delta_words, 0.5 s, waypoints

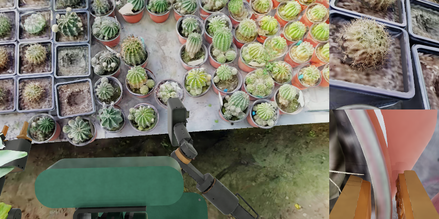R 23 980 198, -17 79 59, 1 60 -80, 9. L -483 860 111, -1 38 92, 95 -28 12, 72. Camera 1101, 0 98 19, 100 0 0

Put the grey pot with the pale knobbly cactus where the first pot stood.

R right 56 up 2 near 62 tipaway 0 close 9 L right 0
